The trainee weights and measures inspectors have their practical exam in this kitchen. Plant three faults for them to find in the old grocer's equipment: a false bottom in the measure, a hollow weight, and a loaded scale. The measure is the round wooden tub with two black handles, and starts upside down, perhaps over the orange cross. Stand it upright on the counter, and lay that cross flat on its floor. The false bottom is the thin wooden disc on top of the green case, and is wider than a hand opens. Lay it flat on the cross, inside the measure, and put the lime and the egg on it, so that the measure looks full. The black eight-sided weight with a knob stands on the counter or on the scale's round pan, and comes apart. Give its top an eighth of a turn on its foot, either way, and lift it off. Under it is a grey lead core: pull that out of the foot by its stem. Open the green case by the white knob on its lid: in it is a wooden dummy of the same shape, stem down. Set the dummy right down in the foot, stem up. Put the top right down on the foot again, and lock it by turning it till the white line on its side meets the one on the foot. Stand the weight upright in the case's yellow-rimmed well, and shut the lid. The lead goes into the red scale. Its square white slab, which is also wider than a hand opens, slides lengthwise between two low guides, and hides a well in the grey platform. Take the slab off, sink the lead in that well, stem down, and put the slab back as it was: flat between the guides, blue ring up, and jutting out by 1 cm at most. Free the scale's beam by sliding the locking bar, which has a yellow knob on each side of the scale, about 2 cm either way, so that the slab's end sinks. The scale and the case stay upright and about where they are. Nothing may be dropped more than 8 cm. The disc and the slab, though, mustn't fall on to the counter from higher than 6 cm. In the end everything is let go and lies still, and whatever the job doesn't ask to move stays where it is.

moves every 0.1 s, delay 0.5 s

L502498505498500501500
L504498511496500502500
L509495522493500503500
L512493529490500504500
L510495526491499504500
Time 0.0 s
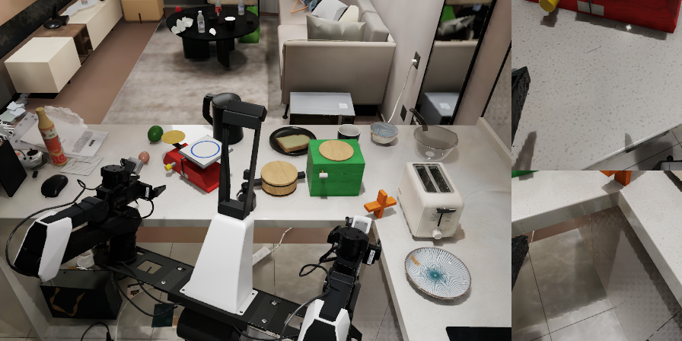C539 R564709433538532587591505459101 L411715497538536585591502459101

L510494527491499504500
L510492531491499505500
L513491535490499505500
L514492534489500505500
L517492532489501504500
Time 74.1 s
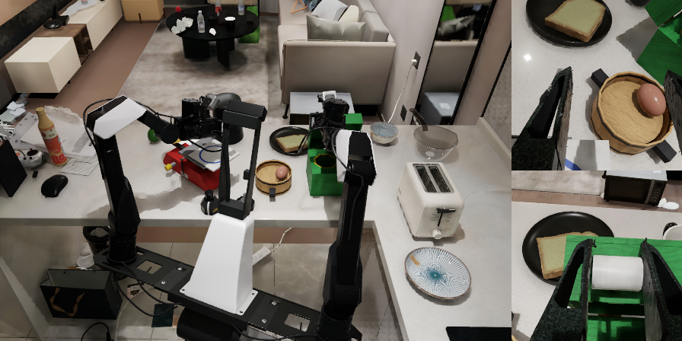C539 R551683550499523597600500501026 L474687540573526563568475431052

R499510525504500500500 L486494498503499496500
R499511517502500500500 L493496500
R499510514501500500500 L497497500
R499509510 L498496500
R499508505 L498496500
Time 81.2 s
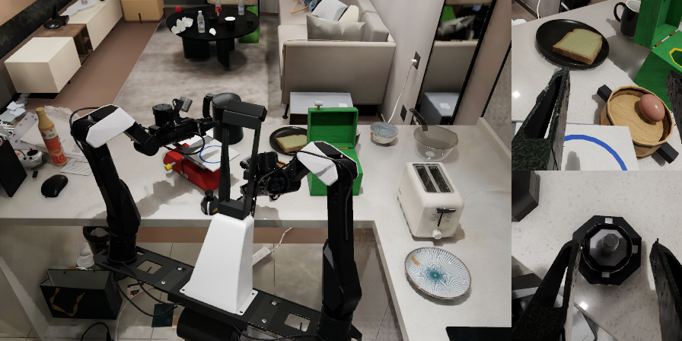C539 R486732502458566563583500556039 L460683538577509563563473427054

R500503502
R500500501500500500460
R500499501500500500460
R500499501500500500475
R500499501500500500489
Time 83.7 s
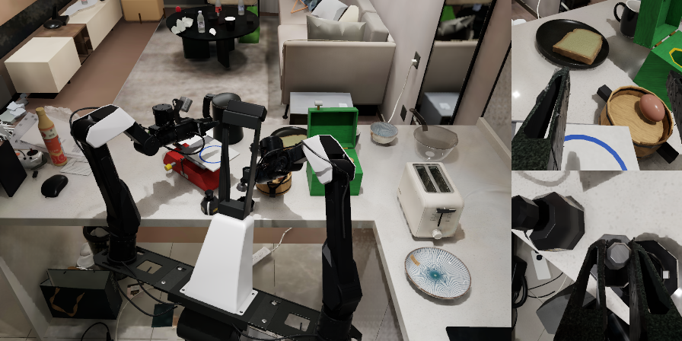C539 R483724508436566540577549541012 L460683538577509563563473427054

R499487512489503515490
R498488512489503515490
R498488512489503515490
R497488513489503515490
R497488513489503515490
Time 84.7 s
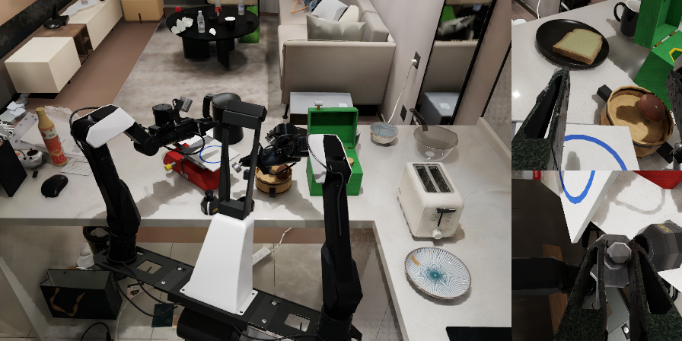C539 R481712518410537524538592500012 L460683538577509563563473427054

R495490514490503515490
R494490514490503515490
R494490514491502515490
R495491513491502515490
R495493514490503515490
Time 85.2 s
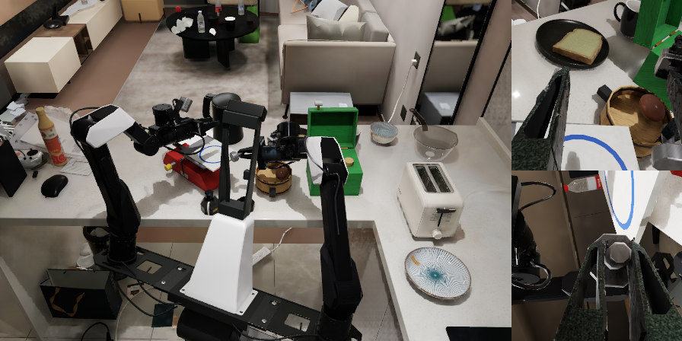C539 R479707524405518524512596476012 L460683538577509563563473427054

R494493514490503515490
R493494514490502515490
R492494514491502516490
R492494514491503516490
R492496513491503514490
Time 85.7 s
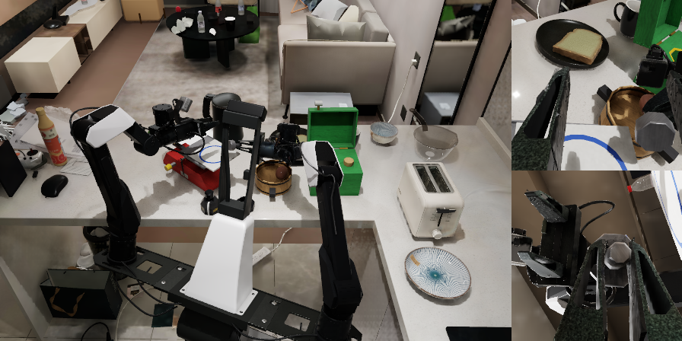C539 R477702531404497528484588455012 L460683538577509563563473427054

R494498508495502509490
R495497507497501507490
R496494508496501508490
R496493508497502508490
R496495506497502507490
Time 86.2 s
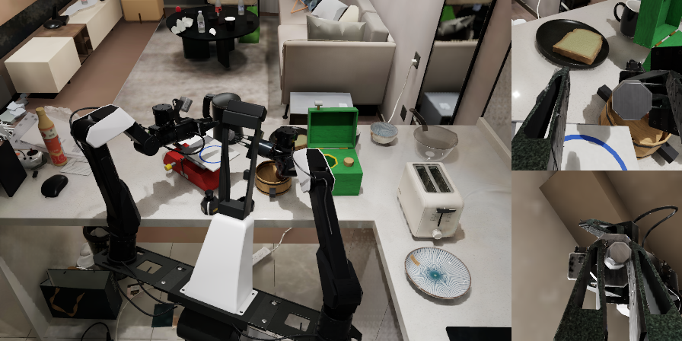C539 R474699539409478535460569439012 L460683538577509563563473427054

R496496506496502507490
R496495506496502507490
R497494505498501506490
R498495502500500503490
R499495500
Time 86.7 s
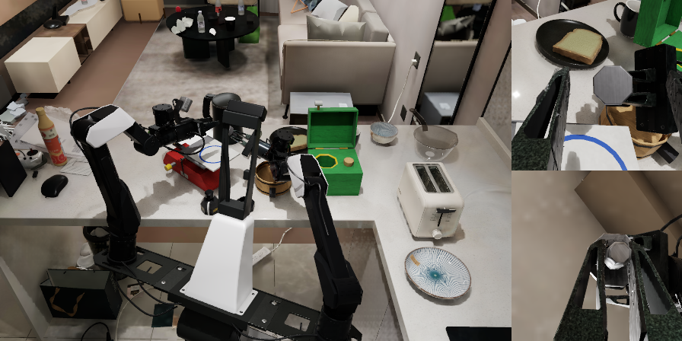C539 R472699542413471540451557434012 L460683538577509563563473427054

R500494500
R500494500
R500493500
R500495500
R500496500
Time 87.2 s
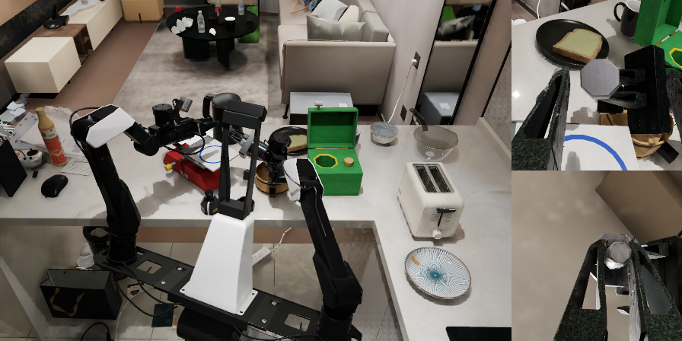C539 R471699544415468542447550432012 L460683538577509563563473427054

R501496500
R501497500
hold
hold
hold
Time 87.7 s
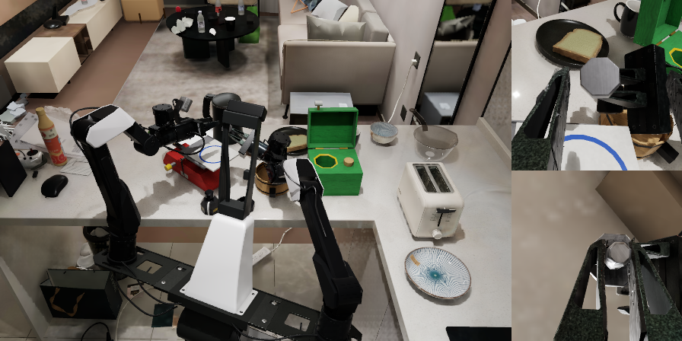C539 R471698544415467542447550432012 L460683538577509563563473427054

hold
L502504502
L504507503
L510515507
L513522509
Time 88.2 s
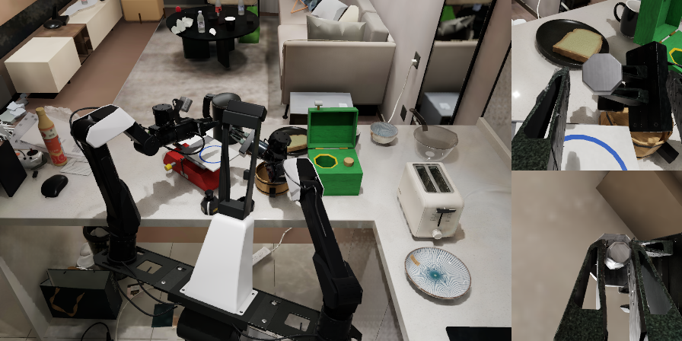C539 R471698544416467542446550432012 L460683538577509563563473427054

L513522507
L511516507498500502500
L511510507
L510506506
L509506505
L507504505
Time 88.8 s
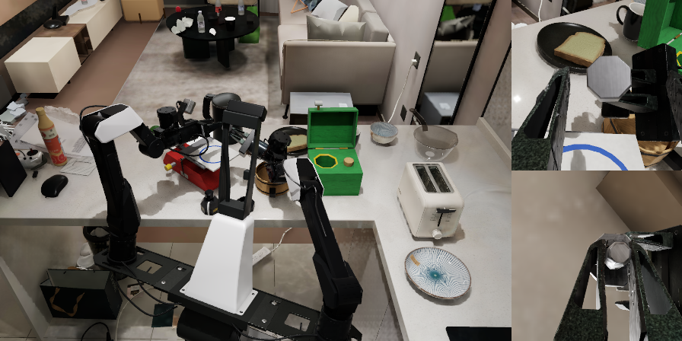C539 R471698544416467542446550432012 L464687541577508563563473427054

L505503503
L505501503
L507501504
L508502505
L505503503
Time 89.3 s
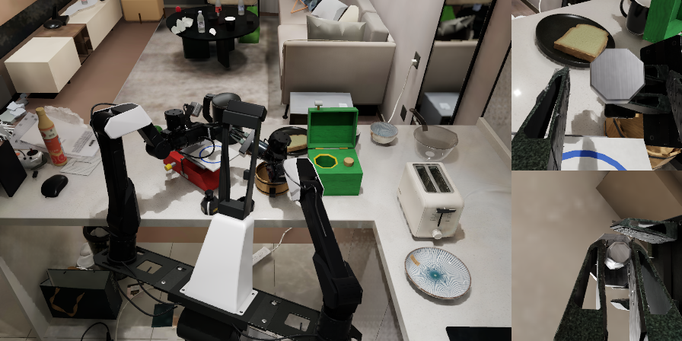C539 R471698544416467542446550432012 L467691544577510563563473428054

L503502501
L502501500500501500460
L501501500500501500460
L501501501500500500460
L501502501500500501467
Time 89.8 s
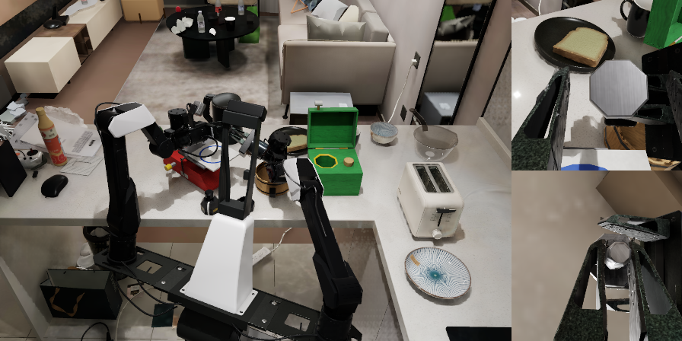C539 R471698544416467542446550432012 L469691545577510563563473428054

L501502500500500501467
L500501501500500500467
hold
hold
hold
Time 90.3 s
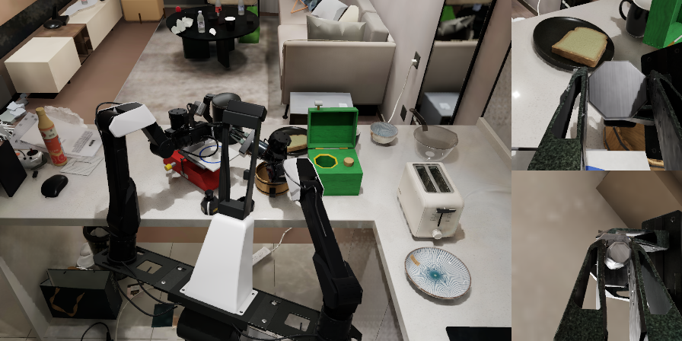C539 R472698544416467542446550432012 L470691545577510563563473427034

hold
R499500499500500500524
R499500499500500500524
R499501500500500500519
R500502501 L500497499
R500503500 L500497499
R500503500 L500498500
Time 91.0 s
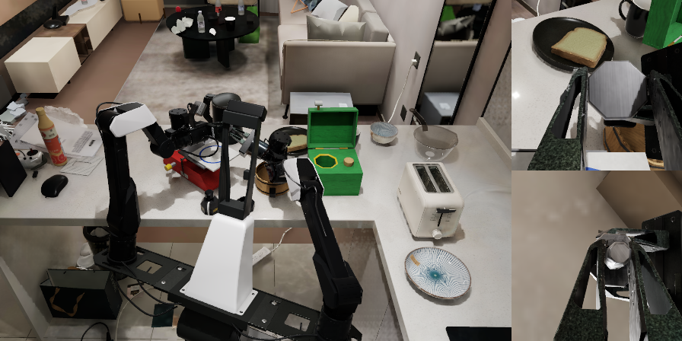C539 R472697544416467542446551433016 L470692545577510563563473427034

R500503500
R506505497
R511507494
R522509489500501498500
R531510485502502496500
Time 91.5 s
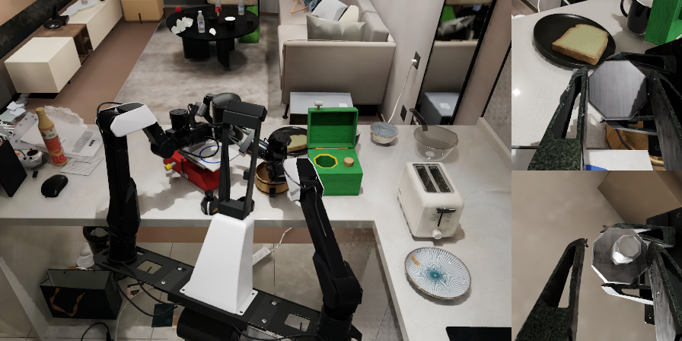C539 R472697544416466543446551433035 L470692546577511563563473428034

R526505491501503497500
R514499491504504492500 L496500500499500504490
R506496487509505486500 L492501499498500508490
R502495484509505485500 L485499499497499512490
R501494484509506485500 L481498499496498515490
R499499483509507485500 L479498499496498516490
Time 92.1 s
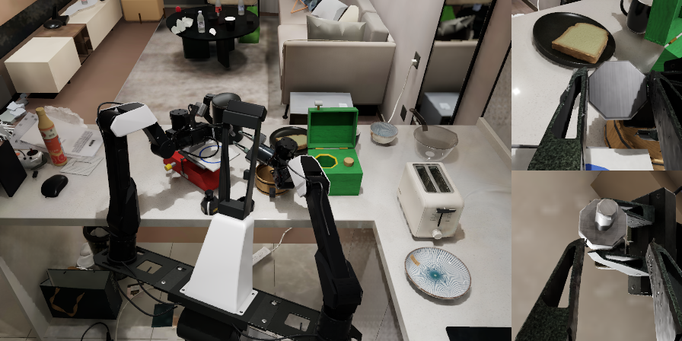C539 R480701539415468542447553434035 L470693546577511563563472428034

R499503482509507486500 L480497499496498517490
R499507483509507486500 L479499500495498517490
R498511483509507486500 L480498499495499516490
R496513483510507486500 L481501500496499516490
R496515484510507486500 L482503500496498516490
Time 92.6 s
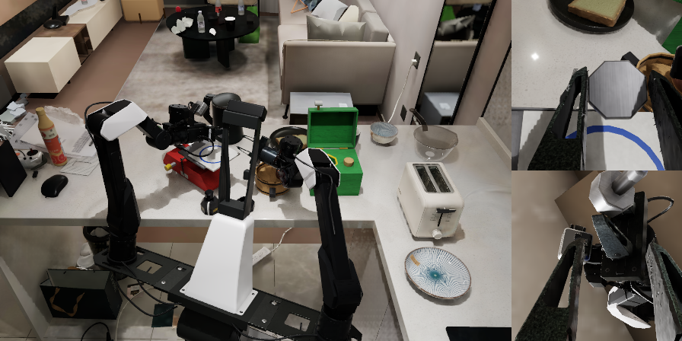C539 R480702531413483546459578452035 L464696544571534561569483429034

R495516485510507486496 L489507500497499510490
R494515487509507488500 L496508500499500503490
R495511491506504493500 L499508500
R495510494505503494500 L499506500
R496511497505505493500 L500502500
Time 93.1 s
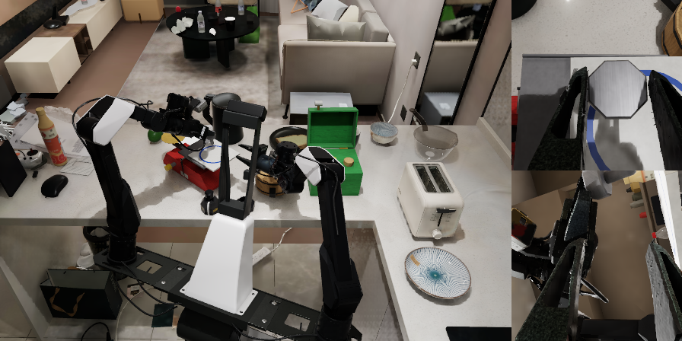C539 R478707523416494554477594474035 L454699543555560558573499432034

R495513496504504493500
R495512495504503494500
R497510497502502496500
R496510498502502496500
R496510499503503495500
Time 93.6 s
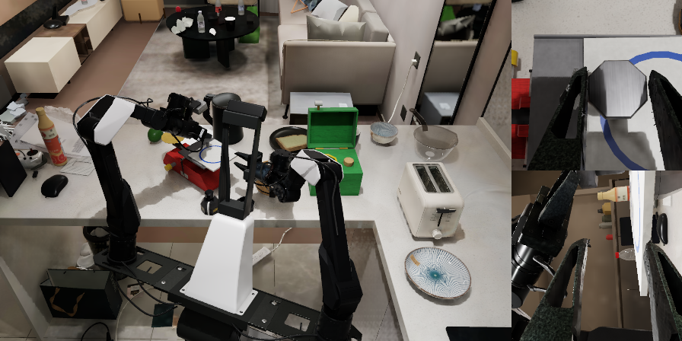C539 R476710520421498561490599491032 L453701543553562558574500432034

R494510498503503495500
R496509498501502497500
R498507499
R501506501
R501505501
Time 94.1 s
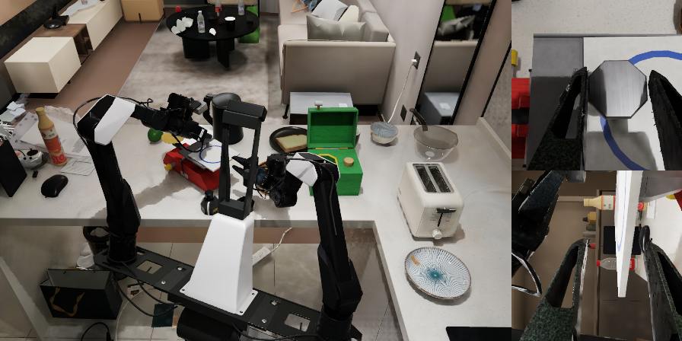C539 R473713518423499564497600499032 L453701543553562558574500432034

R502504501
R502504501
R501504501
R500503500
hold
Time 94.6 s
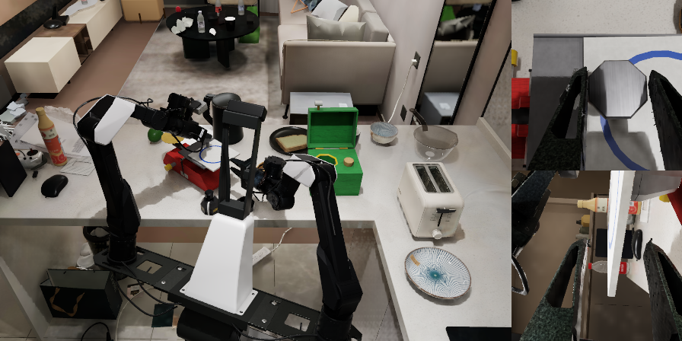C539 R472714518424499565499600501032 L453701543553562558574500432034

hold
hold
R497500503
R493500506
R487500511
R481500514500501500500
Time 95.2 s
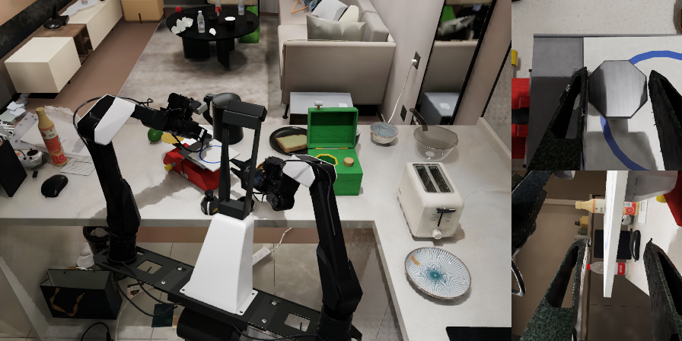C539 R472715518424500565500600500032 L453701543553562558574500432034

R482500512
R485501508
R493501504
R497500501
R499499500500500500468
R499499500500500500468
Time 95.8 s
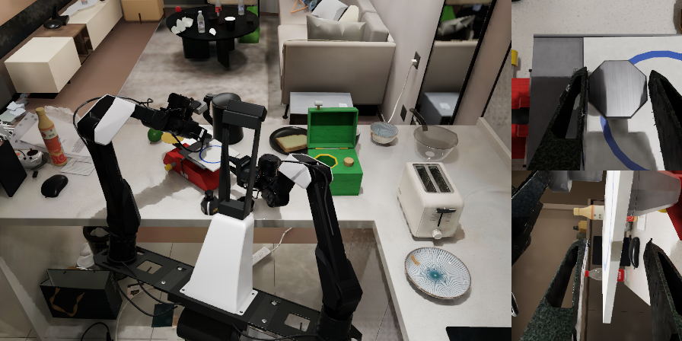C539 R467715523426500567500600500032 L453701543553562558574500432034

R499499500501500500482
R499501500500500499494
R499501500500500499494
R499501500500500500494
R504501497
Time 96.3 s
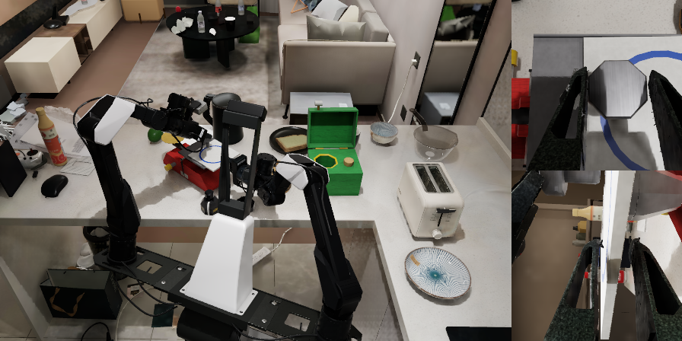C539 R465715524426500567500600500006 L453701543553562558574500432034

R507501493
R513500487
R517500486
R514500490
R512499492
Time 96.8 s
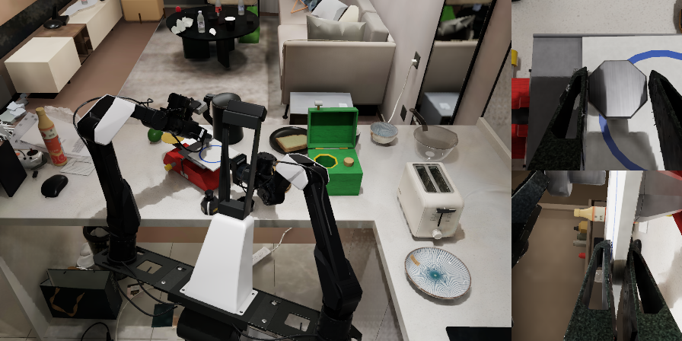C539 R465715524426499567500600501006 L453701543553562558574500432034

R511499492
R511500492
R510500494
R508500495
R508500496
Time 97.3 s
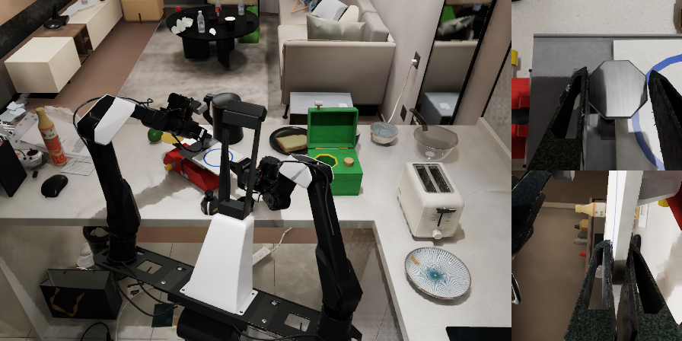C539 R470715518425499567500600501006 L453701543553562558574500432034

R508500495
R508500495
R506500496
R504500499
R503500500
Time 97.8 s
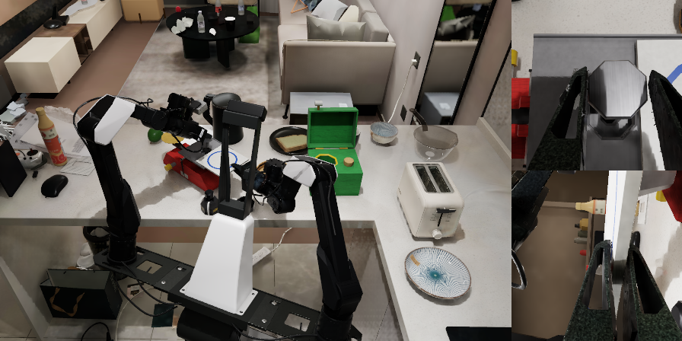C539 R474715515425499567500600501006 L453701543553562558574500432034

R502500500
R502500500
R502500500
R502500500
hold
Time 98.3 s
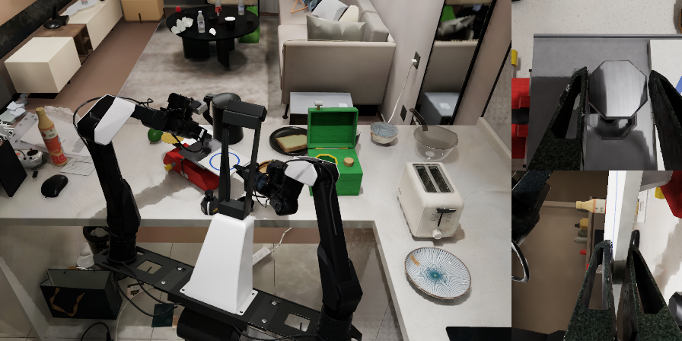C539 R475715514425499567500600501006 L453701543553562558574500432034

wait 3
L498502498
L496503495
L494503493
L495501493501500499490
L497500496
L498500498
L499502500
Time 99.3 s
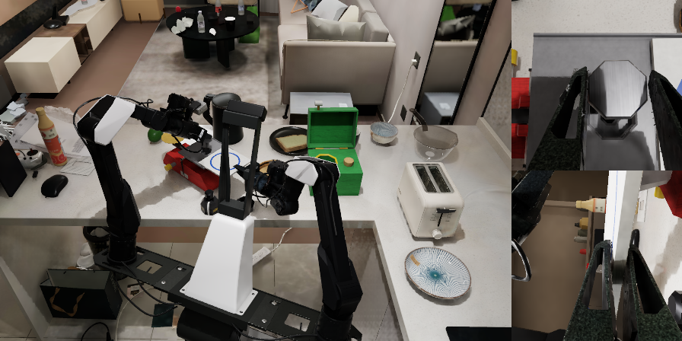C539 R476715513425499566500600501006 L452702543553562558574500432034

L500505500
L500509500
L500513499
L500515499
L500515499
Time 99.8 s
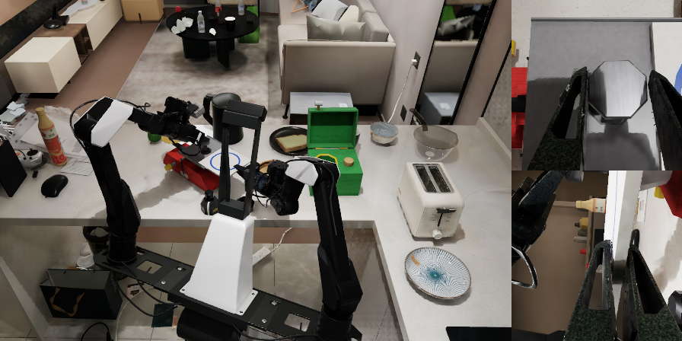C539 R476715513425499566500600501006 L451703541553561558574500432034

L500511500
L500509500
L500508500
L500509500
L500508500
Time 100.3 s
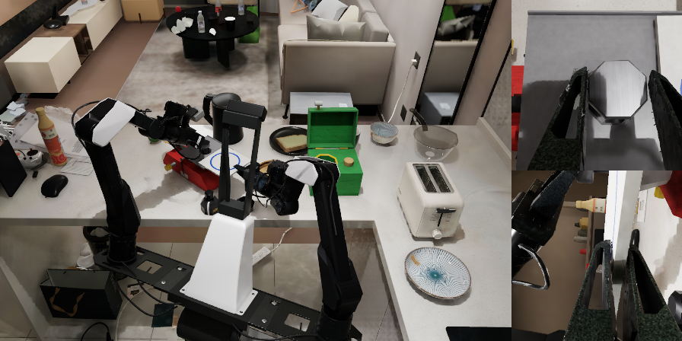C539 R476715513425499566500600501006 L451707541554560559574500433034

L500508500
L500509500
L500507499
L500504499
hold
